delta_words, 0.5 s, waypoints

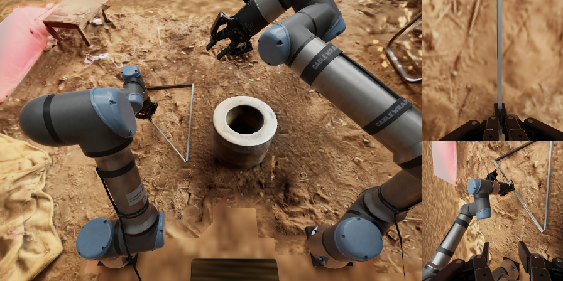R 6 415 574, -71 70 0, 70 71 0, 44. L -335 903 693, 0 100 0, 77 0 64, 5. Camera 941, -1 85 52, 100 1 0

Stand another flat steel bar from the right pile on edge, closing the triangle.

R left 1 tipright 1 close 1 L down 6 tipaway 0 close 5
